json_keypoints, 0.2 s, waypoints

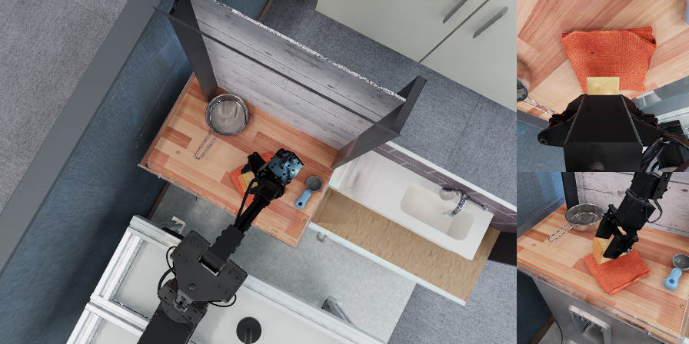R 280 4 61, -36 35 -86, -64 -76 -4, 36. Camera 236 -42 902, 8 5 -100, 49 -87 0
{"arm": {"points": [323.2, -38.4, 164.9, 297.8, 25.4, 62.6, 261.6, -17.6, 60.2]}}

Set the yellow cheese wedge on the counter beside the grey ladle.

{"arm": {"points": [305.4, -34.3, 176.8, 293.8, 20.5, 68.3, 265.1, -14.4, 63.3]}}
